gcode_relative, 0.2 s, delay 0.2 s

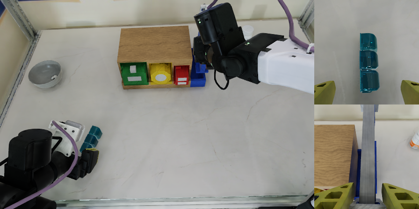R 424 -111 190, 82 -1 -57, -1 -100 0, 28. L 184 250 62, 67 -19 -71, -32 -94 -5, 70. Camera -41 14 619, 54 4 -84, -1 -100 -5

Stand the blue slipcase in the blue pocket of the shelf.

T1 G91 G1 X0.0 Y4.9 Z-2.3 A0.5 B-0.4 C0.4 S0.0
T2 G91 G1 X0.0 Y0.0 Z0.0 A0.0 B0.0 C0.0 S70.8
